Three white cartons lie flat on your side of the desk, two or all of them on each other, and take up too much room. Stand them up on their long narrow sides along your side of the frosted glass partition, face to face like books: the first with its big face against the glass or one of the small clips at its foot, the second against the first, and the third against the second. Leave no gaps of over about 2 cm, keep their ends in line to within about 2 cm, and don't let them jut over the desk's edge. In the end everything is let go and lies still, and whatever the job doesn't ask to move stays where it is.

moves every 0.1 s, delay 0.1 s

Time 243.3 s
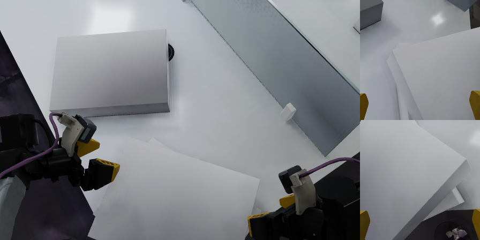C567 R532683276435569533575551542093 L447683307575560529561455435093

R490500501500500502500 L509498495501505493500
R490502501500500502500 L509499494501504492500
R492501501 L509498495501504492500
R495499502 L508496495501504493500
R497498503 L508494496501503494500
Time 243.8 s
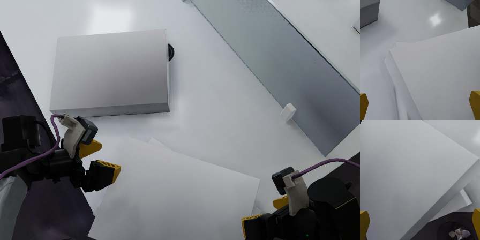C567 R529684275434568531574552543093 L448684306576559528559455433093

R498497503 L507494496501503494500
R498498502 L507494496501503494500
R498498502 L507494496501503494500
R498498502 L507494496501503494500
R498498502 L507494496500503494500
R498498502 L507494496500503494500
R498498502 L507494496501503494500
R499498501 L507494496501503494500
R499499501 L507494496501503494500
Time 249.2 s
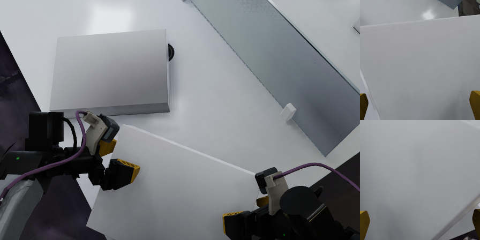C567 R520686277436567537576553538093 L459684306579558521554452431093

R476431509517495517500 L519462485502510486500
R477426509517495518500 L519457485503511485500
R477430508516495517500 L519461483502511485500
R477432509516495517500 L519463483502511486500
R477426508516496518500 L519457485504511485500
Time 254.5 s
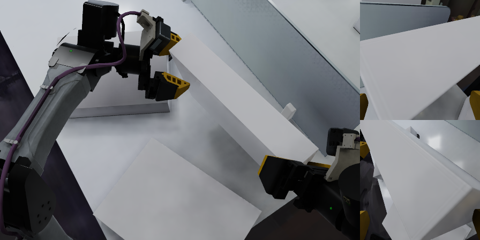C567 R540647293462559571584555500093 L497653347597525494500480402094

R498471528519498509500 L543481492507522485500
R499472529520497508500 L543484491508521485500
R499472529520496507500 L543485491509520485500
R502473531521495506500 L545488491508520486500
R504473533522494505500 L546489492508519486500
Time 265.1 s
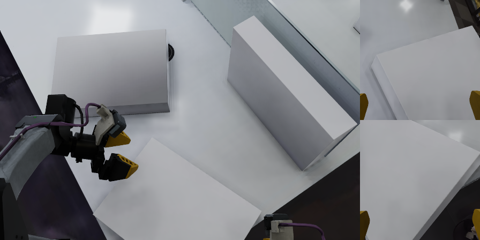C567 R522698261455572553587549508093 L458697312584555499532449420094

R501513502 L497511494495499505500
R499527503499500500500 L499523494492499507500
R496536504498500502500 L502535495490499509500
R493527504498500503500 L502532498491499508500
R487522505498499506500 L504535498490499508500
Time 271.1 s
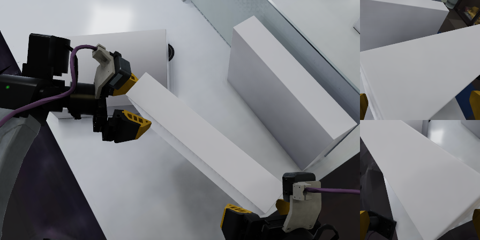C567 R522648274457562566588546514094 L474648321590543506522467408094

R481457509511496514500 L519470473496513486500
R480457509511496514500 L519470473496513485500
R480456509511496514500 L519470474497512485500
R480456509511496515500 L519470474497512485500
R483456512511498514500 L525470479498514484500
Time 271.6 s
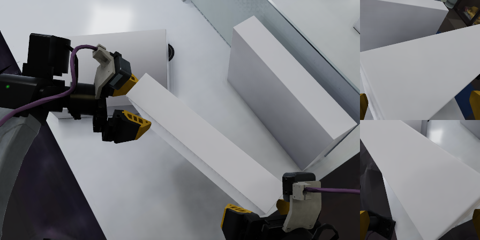C567 R523648274458563566588545513094 L474648321590543505521466408094

R486456516512499514500 L530470485499516484500
R490457523513502513500 L540470495501519482500
R493457529514504513500 L547469503503521481500
R493457529514504513500 L547468503504522480500
R492460530514504512500 L547469503505522479500
R492463532515505512500 L548471503506522479500
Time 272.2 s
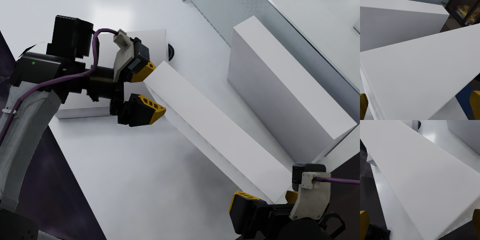C567 R528648279466563570590543506094 L483650330592540496511465407094

R490464531515504512500 L545472501506521480500
R490471532516504512500 L545477501506521480500
R490479533515504511500 L544483500506520480500
R490483532515503510500 L543485498506520480500
R492483534515502510500 L544488498505519481500
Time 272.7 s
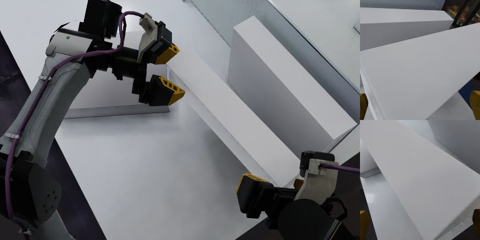C567 R533654287476563574592540496094 L494657342593535487499469405094

R493483536516502509500 L545488500506519481500
R493482536517501509500 L544487498506518481500
R495482537517498507500 L546489498505517482500
R498483539518496505500 L547490499505516483500
R495478536518494506500 L543485495504515484500
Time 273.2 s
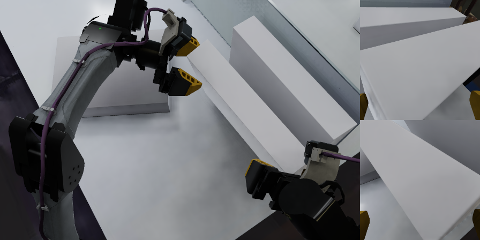C567 R540662295486563576593535488094 L503665351594531483491473404094

R494473533518491505500 L543480492503514484500
R494467532519490505500 L543476489502514485500
R493465531519489505500 L544473488502514486500
R492465529519489505500 L545474485501514486500
R486469524517488506500 L538483480498513489500
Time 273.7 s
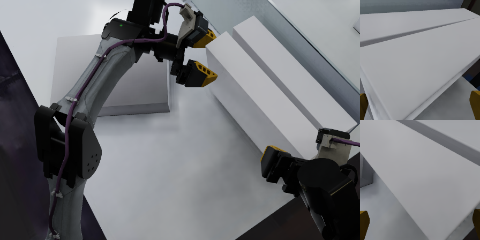C567 R549667301492563577595529486094 L512668357594528482488477403094

R481473521516488507500 L533490477496513491500
R477470519516488508500 L529489476497513491500
R475470518516489509500 L527490474497512492500
R475470518515490510500 L525489473496512492500
R475471518515490510500 L524491473496511493500
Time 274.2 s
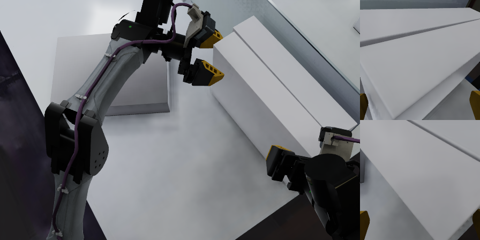C567 R550671302493564576596526487094 L514671358594528481488474404094

R475471518515490510500 L524494473496511493500
R475473517514490510500 L524497473495511494500
R474476516513490510500 L524499472494511495500
R474478515512489510500 L524501471493511495500
R474480515511489510500 L524503471492511496500
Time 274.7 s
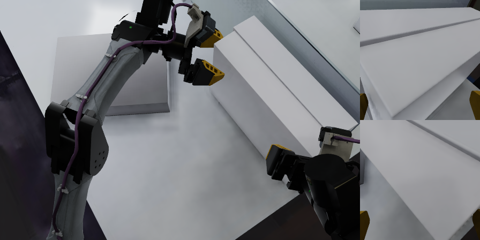C567 R551671303493563577595527487094 L514671359595527482488476404094

R474480514511489510500 L523503471492511496500
R473479513510489510500 L523502471492511496500
R473479513510488510500 L523501471492511496500
R473479513510488509500 L523502471492511496500
R473479513510488509500 L523501471492511496500
R473479513510488510500 L523501471492511496500
R473479513510488510500 L523501471492511496500
R473479513510488509500 L523501471492511496500
R477485509507490508500 L519503479494508497500
R482490506505491506500 L515505487497505498500
R490495498502492503500 L508505499500501498500
R498499490500493501500 L501507512502497499500
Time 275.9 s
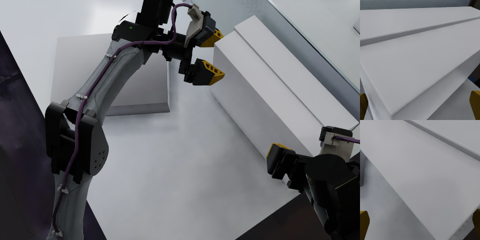C567 R551671303493562578595527486094 L514672359595527482488477403094

R498500489500494501500 L500505512502497500500
R503497482500494501500 L496500519503497499500
R507495476500495501500 L492499525503496499500
R504498478499494500500 L489501526502495500500
R498502482498493500500 L485506523499493502500
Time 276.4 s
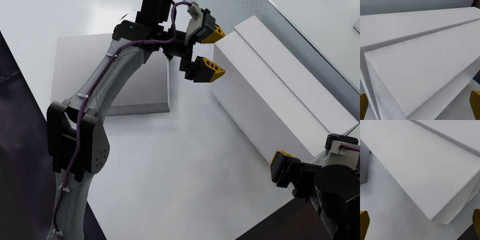C567 R553669298490560579595530489094 L513671364595526485490481402094

R489511484495490500500 L477514523496489505500
R481516482493488501500 L471518526495485508500
R482512484494488501500 L476517522495486508500
R481509485495488502500 L472510526498483508500
R480510485495488503500 L469502528500481508500
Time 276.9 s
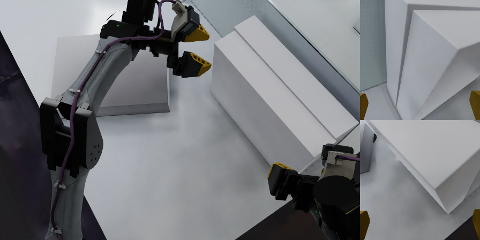C567 R549673294484564575595529496094 L503680370594533496505472404094

R480510485495489503500 L472497525501483507500
R478511485495488504500 L468491529503481507500
R477511487495488504500 L466490531504479508500
R479510489495489504500 L471490527504481507500
R477509492495488505500 L469491529504480507500
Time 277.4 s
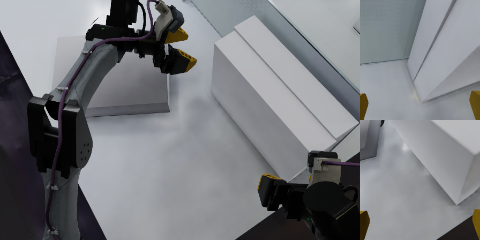C567 R543677290476567570595530504094 L492684377590542510525469408094

R474509494495487506500 L466493532503478508500
R475508495496488505500 L470492528503481507500
R472507497497487506500 L466492530503479507500
R469506499498486506500 L463492531504478508500
R473504499499487506500 L469490527504481507500
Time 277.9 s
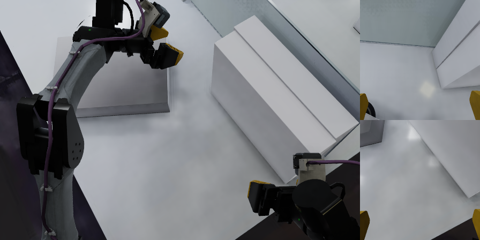C567 R537682290468571562594534510094 L480690384581552527547469417094

R471504500499486506500 L466489530505479507500
R469504502499484506500 L463490531504477508500
R470503502499485506500 L467489528505479507500
R469504503499484506500 L463489531505477507500
R467501504500483507500 L460490533505476508500
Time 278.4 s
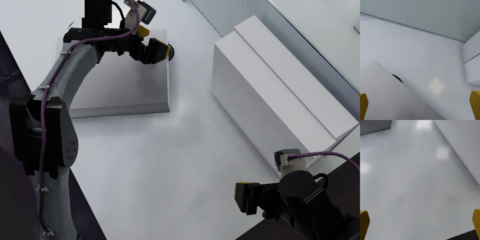C567 R530686291460573556591537517094 L471694390570560539564472428094

R471499504500485506500 L466487529505479506500
R470499505500485507500 L463489531505477507500
R467496508501484508500 L459491533505476508500
R470493508502486508500 L466490530506479507500
R468491510503485508500 L462491533506477507500
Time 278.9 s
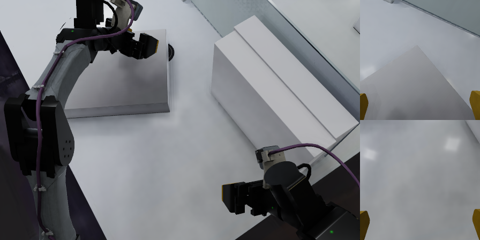C567 R522694292452576544588540526094 L458697396553568551581478446094

R465488512503484510500 L458494537506475508500
R468485512504485509500 L464492534506478507500
R466487513503484510500 L460498536505477507500
R465488514503483510500 L456508535503475508500
R469487514503485510500 L462511530502478507500
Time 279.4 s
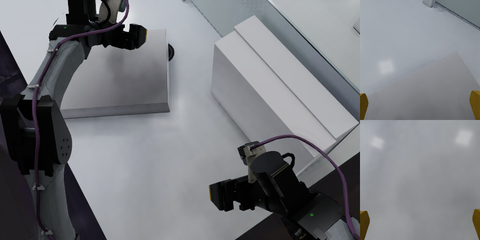C567 R515697295445575537583544534094 L449696403537570561591485461094

R469489513503485510500 L460513528501477507500
R470488512503485510500 L460511527502477507500
R470487513503486510500 L461507526502477507500
R472488512503486509500 L462508522502479506500
R475487511504487509500 L465507519502480506500
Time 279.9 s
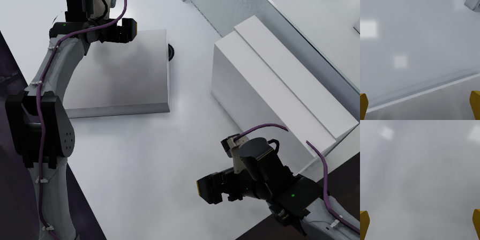C567 R508700298439574528577549541094 L439700410520572566598492480094

R477487510504488508500 L469507517502482505500
R479487509503489508500 L472506516502484505500
R481486508503490508500 L476504515502486504500
R483486507503491508500 L477503514502487504500
R484487507503492507500 L478503513502487504500
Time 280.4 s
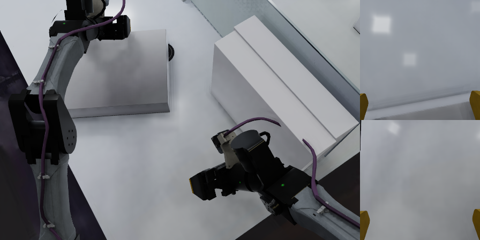C567 R504701300435572524573551545094 L433702413510573567599496490094

R484487507503492507500 L477504512502488503500
R484487508503492507500 L477505512502488503500
R485486507503492507500 L479505511502489503500
R487486506504493507500 L482503510502490503500
R488485505504493507500 L485502508502491502500
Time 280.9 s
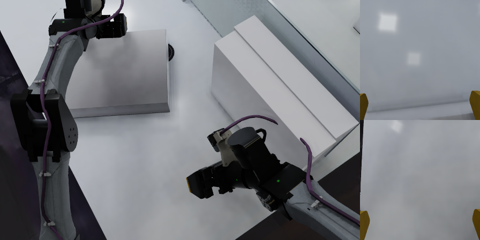C567 R502702301434572522572552547094 L430704414505574567600498496094

R489486505503494506500 L487500509503492502500
R490487504503494506500 L488500509503493502500
R490487504503494506500 L488500509503493502500
R490487504503494506500 L488500509503493502500
R490487504503494506500 L488500509503493502500
R491487504503494505500 L488500509503493502500
R491487504503494505500 L488500509503493502500
R492488504503495505500 L490500507503494502500
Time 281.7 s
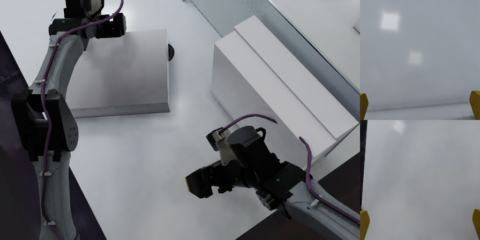C567 R501700301432570522570552549094 L429704415501574567600499499094

R493490503502496504500 L492500505502496501500
R493491503502496504500 L495498505503497501500
R493491503502496504500 L497497505503498500500
R493491502502496504500 L498497505
R493491503502496504500 L499497505
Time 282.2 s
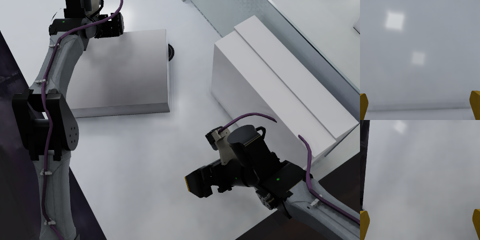C567 R501700301432570522569552549094 L427704415499574567600499502094

R494491503501496504500 L499497505
R494492502501496504500 L499497505
R494491502502496504500 L499497505
R493492502502496504500 L499497504
R494492502502497504500 L499497504
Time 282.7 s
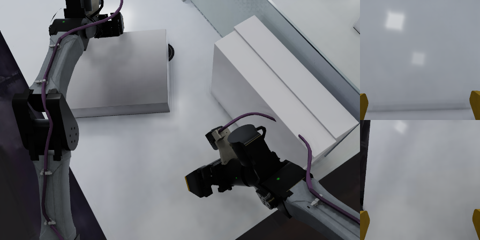C567 R501700302432570522569553549094 L427704415499573568600499503094

R494492502501497503500 L499498503
R494492501501496503500
R494493501501496503500
R494493501501497503500
R494493501501497503500
R494493501501497503500
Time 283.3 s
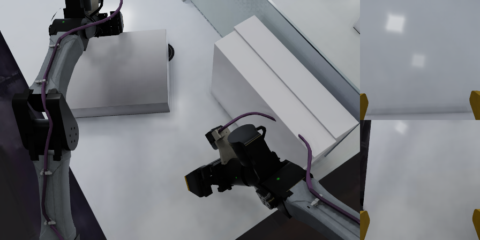C567 R501700302431569522569553550094 L427704416499572569600499503094

R494493501501497503500
R494493501501497503500
R495493501501497503500
R496494501501497503500
R497497501
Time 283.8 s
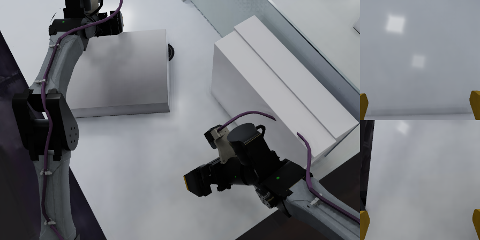C567 R499699302430568521567554551094 L427703416499572569600499503094

R498498501
R499498502
R499498502
R500497502
R500498502
R500498502
R500498502 L501506500
R500498501 L502511501
R500498501 L503524503499501500500
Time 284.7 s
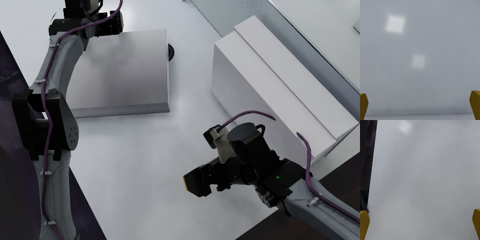C567 R499699302429568520566554552094 L427704417498571570600499503094

R499498501 L504536504
R499498501 L505544502497502500500
R499498501 L506545500496502500500
R499498501 L506538494495502500500
R499498501 L507544484490503501500
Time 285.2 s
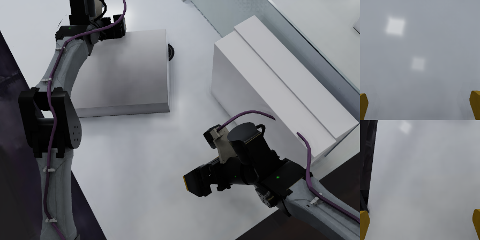C567 R499698302429567520566554552094 L427711420498569573600499503094

R500498501 L508548472484503501500
L510552461477503500500
L513553448470504500500
L512553449469504500500
L510553449470503500500
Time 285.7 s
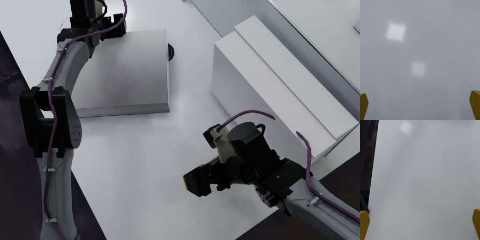C567 R499698302429567520566554552094 L427711421498567574600499503094

L510553450471503500500
L514554440465504500500
L514554440465504500500
L513554441466504500500
L513553445468504500500
